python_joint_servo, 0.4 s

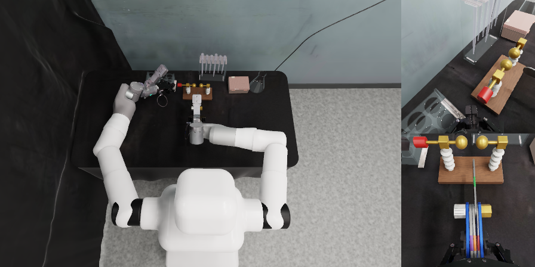R joints 74 14 -96 -93 121 0 -77, 489 24 98, 66 1 -75, 2 -100 0, 24. L joints -71 29 82 -38 -56 9 -40, 671 163 96, 52 -64 -57, -77 -64 0, 1. Camera -6 10 1245, 33 -1 -94, 2 -100 1
right.servo_j([1.292, 0.250, -1.684, -1.628, 2.107, 0.008, -1.351])
right.gripper.move(0.024)
left.servo_j([-1.232, 0.502, 1.440, -0.655, -0.978, 0.155, -0.704])
left.gripper.move(0.001)

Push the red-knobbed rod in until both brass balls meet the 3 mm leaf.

right.servo_j([1.352, 0.228, -1.719, -1.573, 2.161, -0.007, -1.309])
right.gripper.move(0.000)
